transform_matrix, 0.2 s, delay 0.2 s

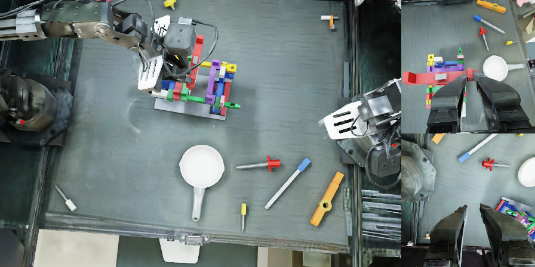R -65 -285 265, -4 12 -99, -34 93 13, 18. L 21 34 299, -12 -65 -75, -99 11 7, 8. Camera -272 -11 1031, 23 1 -97, 7 -100 0
right matrix: -0.941 -0.336 -0.041 -0.065 -0.339 0.933 0.120 -0.285 -0.002 0.127 -0.992 0.265; gripper: 0.018
left matrix: -0.038 -0.991 -0.124 0.021 -0.756 0.110 -0.646 0.034 0.654 0.069 -0.753 0.299; gripper: 0.008

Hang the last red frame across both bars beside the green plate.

right matrix: -0.941 -0.335 -0.041 -0.065 -0.338 0.934 0.121 -0.285 -0.002 0.128 -0.992 0.265
left matrix: -0.083 -0.993 -0.082 0.033 -0.698 0.117 -0.707 0.030 0.711 -0.001 -0.703 0.236; gripper: 0.000
